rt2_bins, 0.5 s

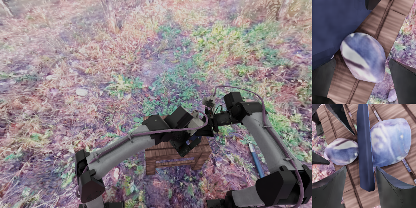R 271 -163 275, 12 90 -41, 88 -29 -38, 47. L 223 -84 242, 25 -55 -80, -89 -45 3, 87. Camera -67 30 823, 69 0 -73, -3 -100 -2

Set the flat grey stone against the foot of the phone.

0 128 128 128 127 127 128 115 127 130 134 128 128 128 0
